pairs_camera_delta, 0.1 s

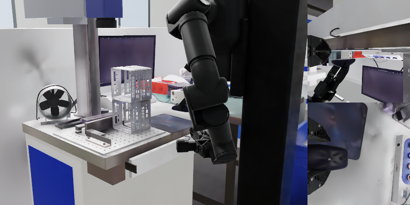R 153 20 1642, -53 67 53, 55 -20 81, 58. L 175 127 1442, -21 -23 95, 0 -97 -23, 0. Camera 456, 0 -97 -23

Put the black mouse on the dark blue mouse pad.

R: position x=-24 y=+2 z=-16 rotation rx=-0.1 ry=-1.8 rz=+0.2 grip=-42 | L: position x=+0 y=+0 z=+0
